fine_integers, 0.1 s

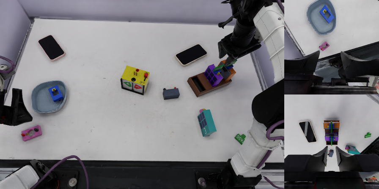R 404 -314 176, 14 -31 -94, -92 -39 0, 32. L 189 378 152, 41 -27 -87, -22 -96 19, 82. Camera -2 8 698, 44 -3 -90, 0 -100 3
40380,-31355,17624,24382,-16111,4298,3205,18879,37809,15214,28200,-2532,6520,8166

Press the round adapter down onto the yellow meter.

40391,-31352,17627,24390,-16111,4301,3222,15455,38895,14604,30214,3181,3096,7864
